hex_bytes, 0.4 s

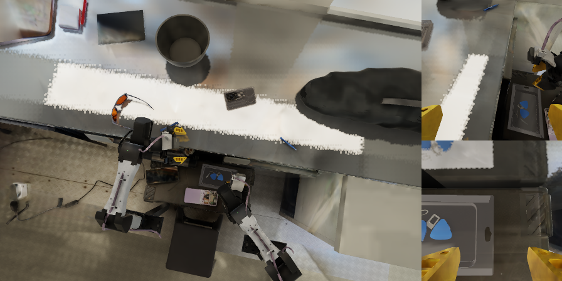R 119 1228 -28, 12 85 52, 98 -4 -17, 58. L -112 1003 131, 92 38 1, 3 -5 -100, 93. Camera 1315, 0 99 15, 100 0 0

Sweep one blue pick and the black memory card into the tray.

80F7F67FE7F87F5818605800800800800800800000
